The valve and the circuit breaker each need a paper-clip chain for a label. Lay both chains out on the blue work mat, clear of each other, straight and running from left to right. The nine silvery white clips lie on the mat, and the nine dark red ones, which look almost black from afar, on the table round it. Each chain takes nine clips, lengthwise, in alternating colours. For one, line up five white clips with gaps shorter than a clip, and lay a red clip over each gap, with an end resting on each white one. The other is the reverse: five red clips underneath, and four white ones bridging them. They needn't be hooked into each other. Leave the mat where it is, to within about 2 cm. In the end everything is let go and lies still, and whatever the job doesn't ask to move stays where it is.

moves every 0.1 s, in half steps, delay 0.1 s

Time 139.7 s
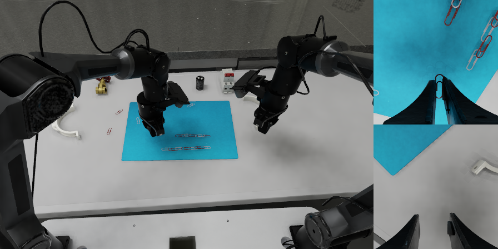C550 R549628351500600497563503577026 L477641358500600498538498407008

L523486511504522502493
L517486509504522500493
L513486509504522500493
L513488509504524500493
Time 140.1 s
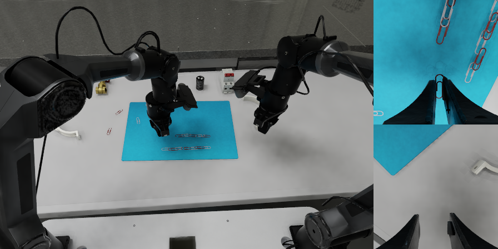C550 R549628351500600497563503577026 L481642359500600497528498404008

L515488509504524500493
L511488509504532500493
L509488509504540500493
L505486508504532500493
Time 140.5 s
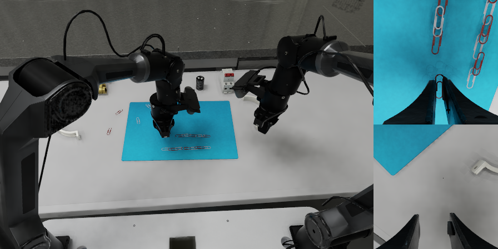C550 R549628351500600497563503577026 L483644359499600497512497401008

L504482506504518500493
L502480506504506498493
L500478506506502498493
L500478508
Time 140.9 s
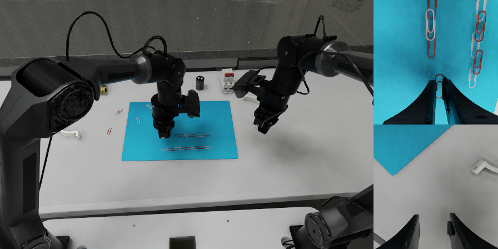C550 R549628351500600497563503577026 L484645359499600497502497400008

L500478508
L500480506
L502482504
L502488502
L500494502
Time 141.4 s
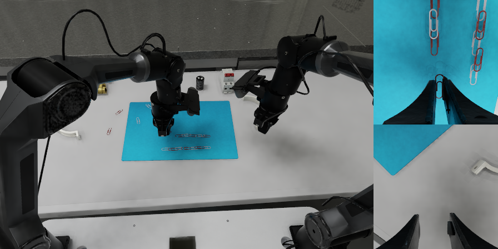C550 R549628351500600497563503577026 L484643360500600499501499400008

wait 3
L498522502
L496546504
L496548504
L496544502
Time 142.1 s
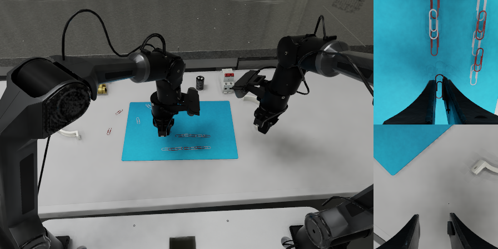C550 R549628351500600497563503577026 L484644360499600499501499400008

L496530502
L496520502
L494516502
L494516500
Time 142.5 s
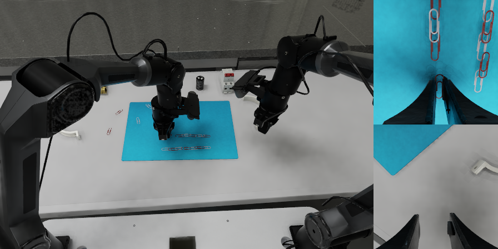C550 R549628351500600497563503577026 L484647360500600499501499400008

L494516500
L496514500
L498510500498500502514
L498504500498500500509
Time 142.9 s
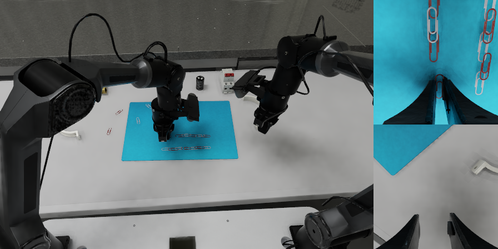C550 R549628351500600497563503577026 L483648360499600499501499400009

L500500500500500500505
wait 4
L500482500
L500466500
L477464519500492500510
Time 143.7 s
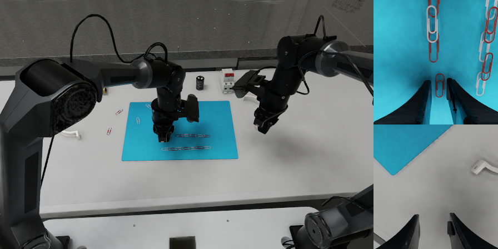C550 R549628351500600497563503577026 L483649360499600498500498400017

L452466535500482500510
L431472546500476500506
L446478535500480500500
L446482535500480500500
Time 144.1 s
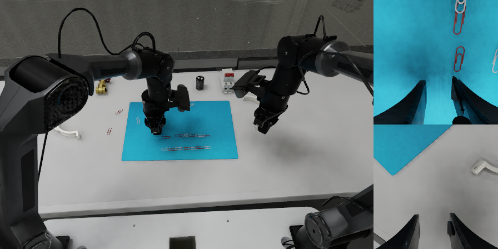C550 R549628351500600497563503577026 L476645365499600499510499400027

L442484538500478498500
L433484544500474498500
L446488535498480500500
L448492535498476500500
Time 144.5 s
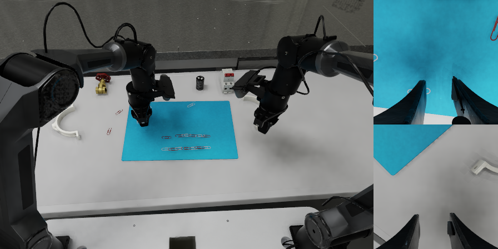C550 R549628351500600497563503577026 L465643372499600500522500402027

L444498537496472500500
L448500533496472498500
L444502533498468498500
L452504531498466498500
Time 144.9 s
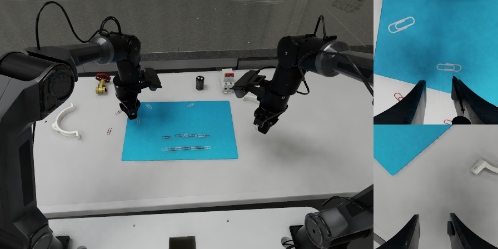C550 R549628351500600497563503577026 L457643378499600500533500406027

L462502526498470498500
L469504520496470498500
L475502516496472498500
L479502513498472498500
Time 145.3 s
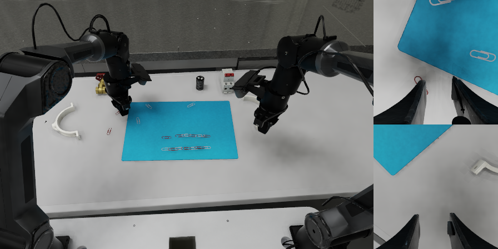C550 R549628351500600497563503577026 L449644383499600500548500412027

L485500509498478498500
L490500507498476498500
L492500507498476498500
L492502507498472498500
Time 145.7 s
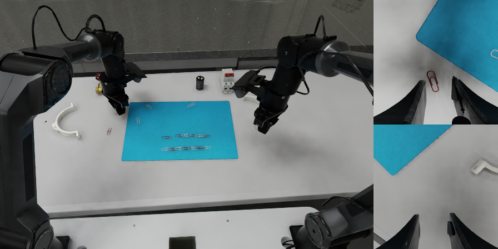C550 R549628351500600497563503577026 L445646385499600499560500420027

L494500506498476498500
L496502504500470496500
L500502502500462496500
L502500502500470498500
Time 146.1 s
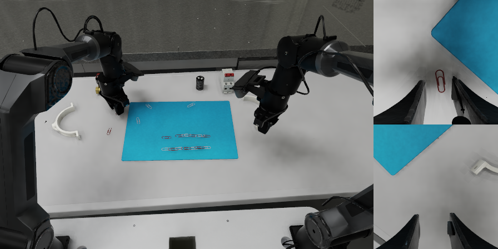C550 R549628351500600497563503577026 L444647386499600498571500430027

L504498502500482498500
L506496504502492498500
L506494504
L506492506
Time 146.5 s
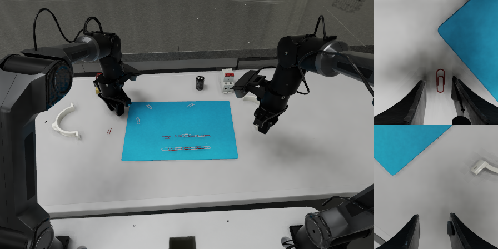C550 R549628351500600497563503577026 L444648386499600497577499437027

L504492504
L504492504
L504494504
L504494502
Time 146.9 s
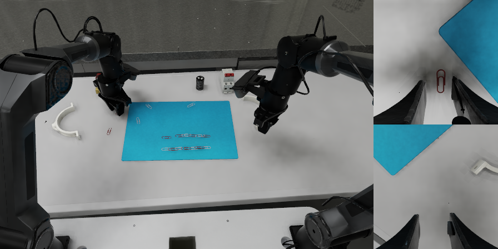C550 R549628351500600497563503577026 L444648386499600498578500437027

L502496502
L502496500
hold
L502506498
L502518496
L500528494
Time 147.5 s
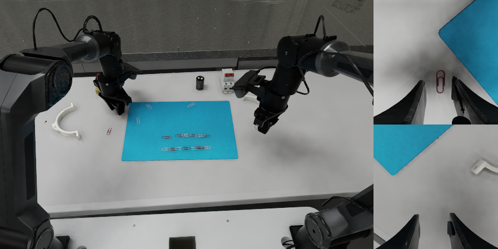C550 R549628351500600497563503577026 L444648386499600499578500438027

L498536492
L498532492
L498530492
L496528492494500500492
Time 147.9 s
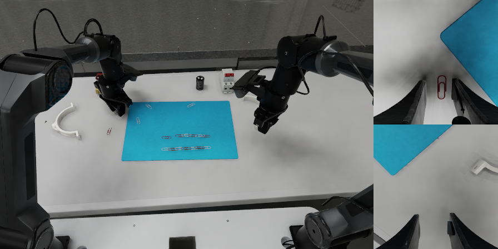C550 R549628351500600497563503577026 L444649387500600500578500438027

L496526492494500500492
L496526492494500500486
L496526492496500502488
L496526492496502502491
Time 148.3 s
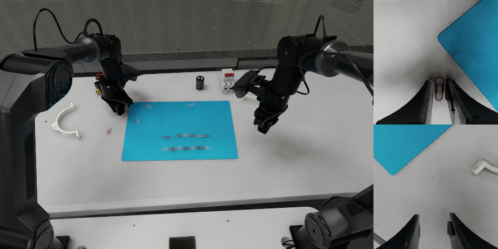C550 R549628351500600497563503577026 L445649387501600500579499439011

L495526492494502502493
L495526492494502502494
L495524492496500502495
L495524492
L496490492
L496458492
L518458473494510502493
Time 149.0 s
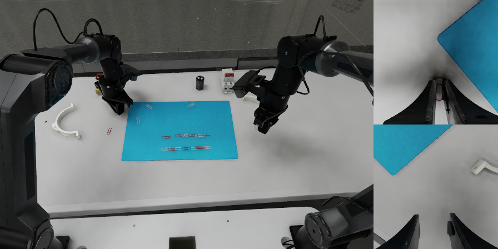C550 R549628351500600497563503577026 L445649386501600500579499439008

L541456456496520502493
L559456448500526502493
L553462453500524502493
L553470453502526502493
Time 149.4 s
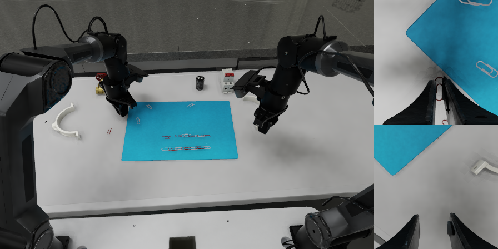C550 R549628351500600497563503577026 L451646381501600498574498433008

L555474451502530500493
L553478453502530500493
L559480452504536500493
L559484452504538500493
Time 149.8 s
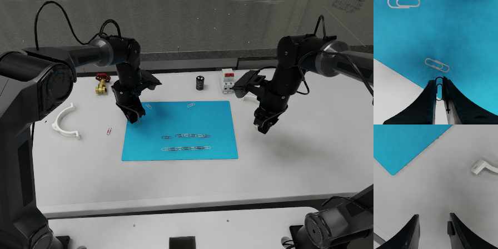C550 R549628351500600497563503577026 L458644373500600496565497424008

L544486465504530500493
L538488470502530502493
L534490474502532502493
L532490474502530502493
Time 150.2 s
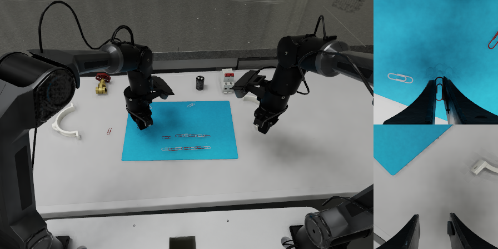C550 R549628351500600497563503577026 L467644366500600497549497413008

L527492478504532500493
L521492481504530500493
L519492485504528500493
L515492489502522500493
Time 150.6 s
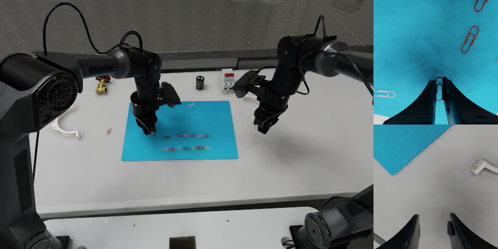C550 R549628351500600497563503577026 L471645362500600497535497406008

L513494491502526500493
L513496491502530502493
L513496491502532502493
L508496493502538500493
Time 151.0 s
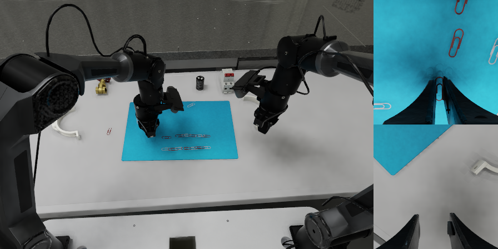C550 R549628351500600497563503577026 L473646361500600497522497402008

L504498496502542500493
L502494498502532500493
L504490498502518500493
L504488498502508500493
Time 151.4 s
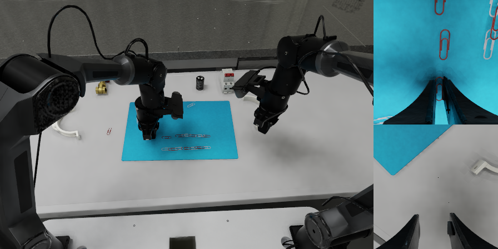C550 R549628351500600497563503577026 L473648360499600497503497400008

L504486498
L502486498
L502486498
L502490498
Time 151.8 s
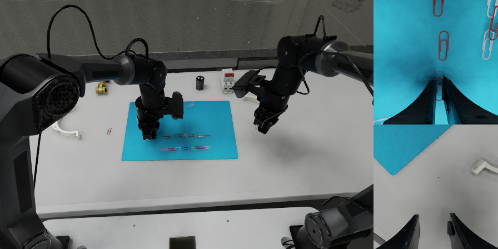C550 R549628351500600497563503577026 L474647360500600498502498400008

L502494500
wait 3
L502508500
L504516500
L504516500
L502514500
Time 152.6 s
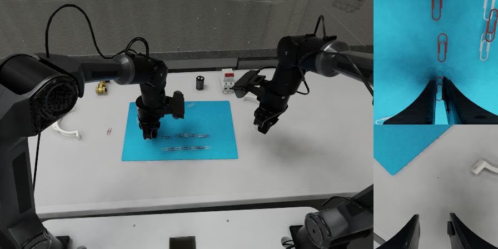C550 R549628351500600497563503577026 L474647360500600498501498400008

L500514500
L500512500
L500512500
L500512500
L500510500500500502514
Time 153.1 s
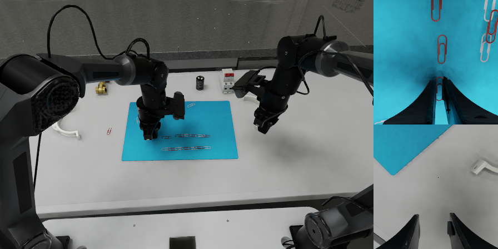C550 R549628351500600497563503577026 L474647360500600498501498400008

L500506500500500502509
L500502500500500500505
L500500500
L500500500
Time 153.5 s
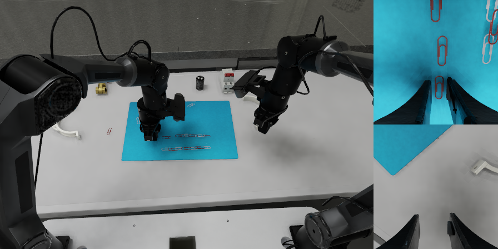C550 R549628351500600497563503577026 L474648360499600498500498400017

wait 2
L498484500
L498468500
L492460528502510502511
L486456557504522502511
L484460569504528502505
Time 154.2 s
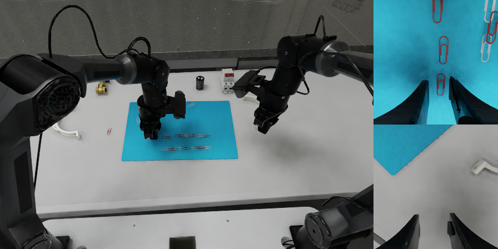C550 R549628351500600497563503577026 L475645362499600499498499400024

L475474577504532504500
L473482580502536506500
L480486561502530504500
L480488559504532504500
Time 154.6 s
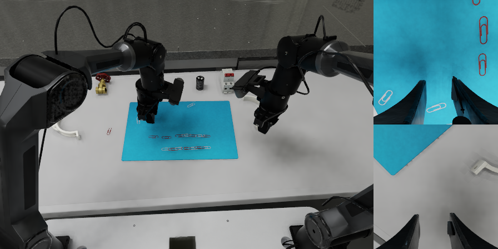C550 R549628351500600497563503577026 L472643375499600501480501402027

L480490559506534504500
L485490547506528502500
L485490543506530502500
L485490541508530504500
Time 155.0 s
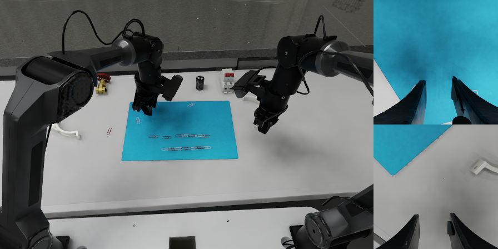C550 R549628351500600497563503577026 L470644383498600503464502407027

L488490539508528504500
L488490535506528504500
L490490533506528502500
L492488530506526502500
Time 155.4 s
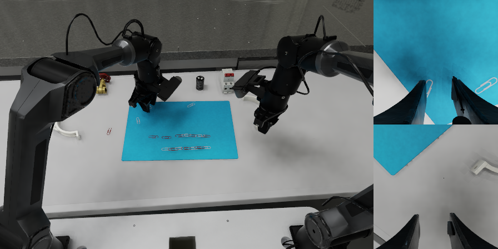C550 R549628351500600497563503577026 L469645387496600504451502413027

L493486524506520502500
L495488524506524504500
L495490524504530506500
L495490522504528504500
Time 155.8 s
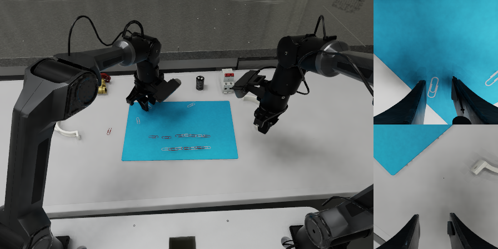C550 R549628351500600497563503577026 L468647390495600505438501421027

L493488518504532506500
L493486514504536506500
L495484512504528504500
L495484510504516502500
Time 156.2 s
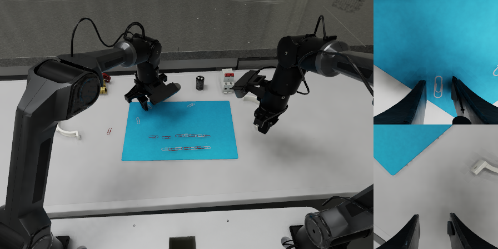C550 R549628351500600497563503577026 L468648391494600506425499434027

L496484508504506500500
L496484508
L494484506
L494484506
L496486506
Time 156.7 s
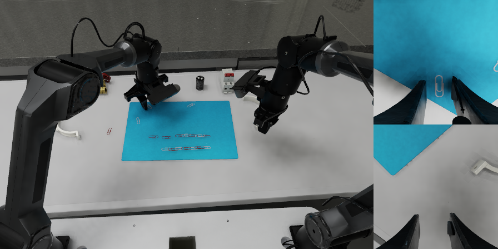C550 R549628351500600497563503577026 L468648391493600506422499437027

L498486504
L498490504
L500492502
hold
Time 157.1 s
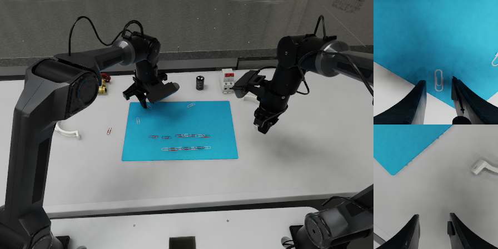C550 R549628351500600497563503577026 L467646392494600507422499437027

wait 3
L500514502
L498526502
L498532500
L498536502
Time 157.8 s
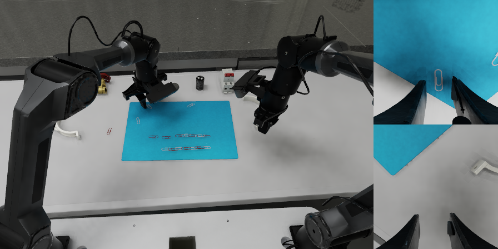C550 R549628351500600497563503577026 L467647392494600507422500438027

L498528500
L500520500
L500518500
L498518500
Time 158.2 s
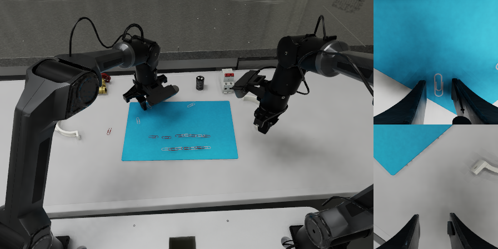C550 R549628351500600497563503577026 L467649392494600508422500438027

L500518500500500502492
L498518500500500502492
L500516502500500500486
L504514504500500498488
L506516506502500498490
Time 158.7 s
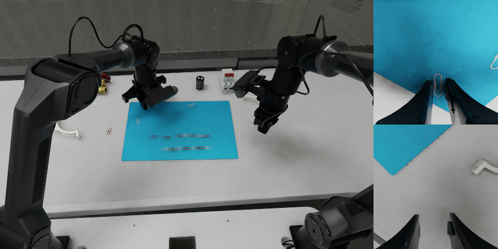C550 R549628351500600497563503577026 L466649391492599507422498438012

L508514506502500498493
L508514506502500498494
L508514506502500498495
L508514506502500498495
L506486506
L506460506
L515458479500488498492
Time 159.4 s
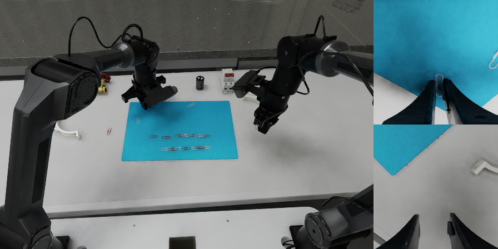C550 R549628351500600497563503577026 L466649391492599507422498438009

L523456445498478498492
L527460425498472498492
L531466412496468498492
L532474410496464498492
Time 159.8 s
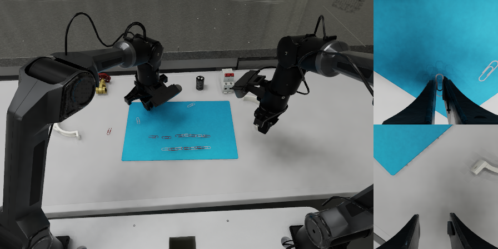C550 R549628351500600497563503577026 L469645387493599507428500431009

L522480429498468498492
L522484431498466500492
L520488433498464500492
L515488445496470500492
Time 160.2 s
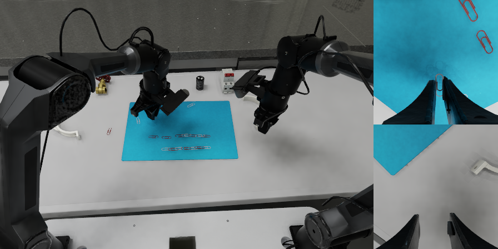C550 R549628351500600497563503577026 L473643376492600506441500419009

L513492449496470500492
L511494453496470500492
L509496454496470502492
L509496458496470502492
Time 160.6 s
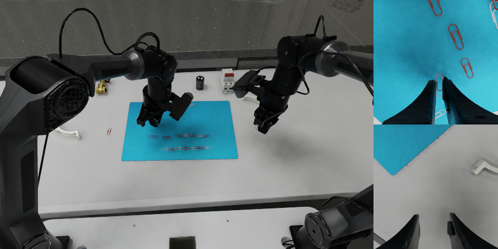C550 R549628351500600497563503577026 L476644368491599504457500410009

L508496464496472502492
L506496466496474502492
L504496470496478502492
L502500472496474502492
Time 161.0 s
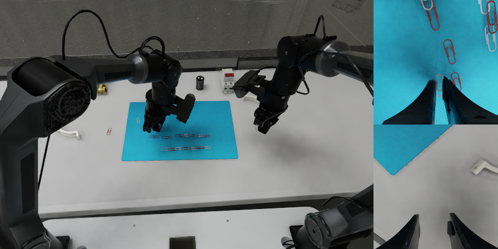C550 R549628351500600497563503577026 L477644365490599504469500405009

L502500474496468502492
L502500474494470502492
L499502476494466504492
L499504480494462504492
